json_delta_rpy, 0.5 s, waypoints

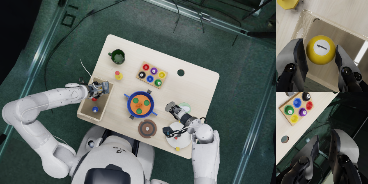R 409 -153 354, 29 71 -64, 28 57 77, 13. L 386 232 113, 34 -45 -83, -89 -42 -14, 40. Camera 334 -13 1535, 8 3 -100, 34 -94 0

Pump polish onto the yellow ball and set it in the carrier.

{"right": {"position": {"x": 8.6, "y": -43.5, "z": -20.0}, "rotation": {"roll": -11.4, "pitch": 8.4, "yaw": 0.4}, "grip": 0.00}, "left": {"position": {"x": 4.7, "y": -74.6, "z": 17.0}, "rotation": {"roll": -9.9, "pitch": -2.6, "yaw": -1.2}, "grip": 0.00}}
